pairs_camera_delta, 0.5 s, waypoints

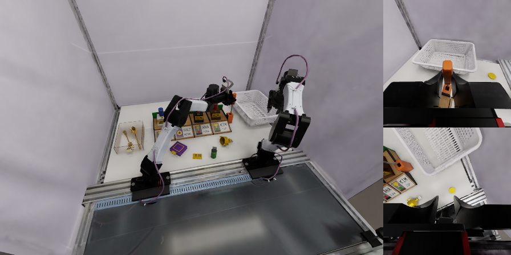R 464 -95 882, 16 24 96, 96 19 -21, 44. L 279 -191 1023, 90 -30 32, 44 61 -67, 20. Camera 756, 0 -74 -68

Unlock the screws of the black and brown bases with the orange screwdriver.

R: position x=+0 y=+0 z=+0 rotation rx=+0.1 ry=+0.1 rz=+0.0 grip=+1 | L: position x=+0 y=+22 z=+23 rotation rx=+0.3 ry=-0.4 rz=+0.5 grip=-20
